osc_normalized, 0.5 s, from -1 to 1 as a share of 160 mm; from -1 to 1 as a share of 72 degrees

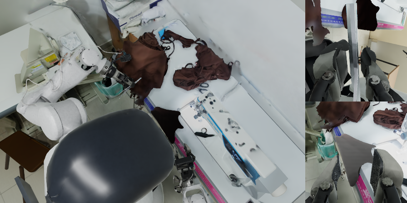R 311 -32 180, 37 92 -11, 93 -37 5, 40. L 304 354 164, 46 -66 -59, 13 -60 79, 14. Camera 128 -78 1167, 20 28 -94, 82 -58 0

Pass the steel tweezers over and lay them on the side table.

[0.078, 0.095, 0.009, 0.233, 0.424, -0.014, 0.21, -0.294, 0.818, -0.058, 0.239, 0.003, -0.029, 1.00]
